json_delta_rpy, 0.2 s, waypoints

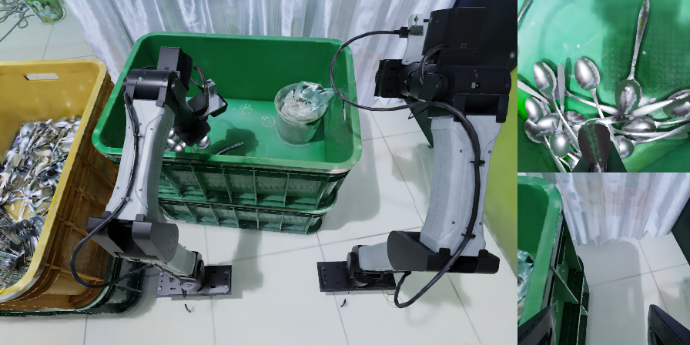R 330 -253 522, 78 -6 -62, -8 -100 0, 59. L 309 191 384, 34 -3 -94, -72 -65 -24, 6. Camera -120 33 941, 48 0 -87, -3 -100 -2

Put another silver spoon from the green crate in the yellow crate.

{"right": {"position": {"x": 0.1, "y": 0.0, "z": 0.1}, "grip": 0.61}, "left": {"position": {"x": 3.1, "y": 19.4, "z": 57.8}, "rotation": {"roll": 3.9, "pitch": -9.6, "yaw": 1.8}, "grip": 0.00}}
